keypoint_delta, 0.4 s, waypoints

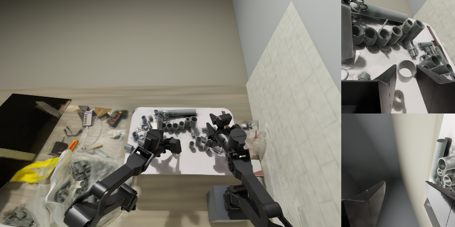R 168 724 431, -38 18 91, -13 96 -24, 54. L -11 820 377, 54 56 63, 83 -48 -28, 23. Camera 914, -1 84 54, 100 2 0

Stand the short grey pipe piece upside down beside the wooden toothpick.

R511498505515500503513492509 L495507493479530494485506502
